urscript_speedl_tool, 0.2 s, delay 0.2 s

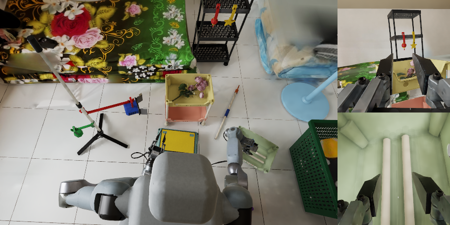R 640 1457 434, 65 74 -16, -48 24 -84, 42. L -8 1080 425, 32 -33 89, 95 8 -31, 25. Camera 1535, 2 89 45, 100 -2 0

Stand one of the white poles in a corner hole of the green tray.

speedl(in_tool([0.000, -0.001, 0.000, -0.01, -0.01, -0.01]), a=5) # right
rq_move(150) # right
speedl(in_tool([0.000, 0.000, 0.000, 0.00, 0.00, 0.00]), a=5) # left
rq_move(190) # left
